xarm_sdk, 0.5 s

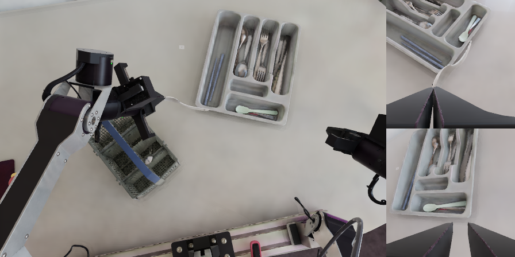R 226 -341 218, 64 11 -76, -27 -90 -35, 15. L 377 31 223, 28 -62 -74, -96 -18 -21, 2. Camera 147 -1 762, 26 -5 -96, -19 -98 0
right.set_servo_cartesian([226.2, -341.3, 217.8, -155.1, -33.3, -30.9])
right.set_gripper_position(149)
left.set_servo_cartesian([376.9, 31.3, 223.3, -164.4, -40.0, -89.3])
left.set_gripper_position(18)

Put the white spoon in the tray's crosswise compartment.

right.set_servo_cartesian([226.2, -341.2, 217.9, -155.1, -33.3, -30.9])
right.set_gripper_position(160)
left.set_servo_cartesian([391.8, -39.0, 175.3, -178.1, -42.3, -79.3])
left.set_gripper_position(0)
